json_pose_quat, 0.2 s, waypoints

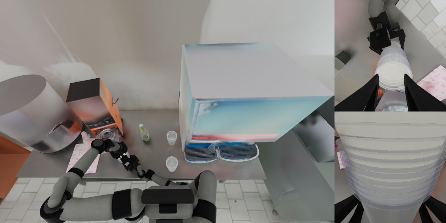R 331 349 64, 51 86 -6, 86 -51 0, 71. L 297 317 251, 1 0 -100, -64 77 -1, 37. Camera -71 -10 1143, 64 1 -77, -2 -100 -3
{"right": {"position": [0.331, 0.349, 0.064], "rotation": [0.339, -0.632, -0.360, -0.597], "gripper": 0.071}, "left": {"position": [0.297, 0.317, 0.251], "rotation": [0.004, -0.340, 0.941, -0.002], "gripper": 0.037}}

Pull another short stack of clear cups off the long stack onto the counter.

{"right": {"position": [0.331, 0.348, 0.063], "rotation": [0.337, -0.634, -0.359, -0.596], "gripper": 0.031}, "left": {"position": [0.304, 0.370, 0.256], "rotation": [0.002, -0.339, 0.941, 0.001], "gripper": 0.039}}
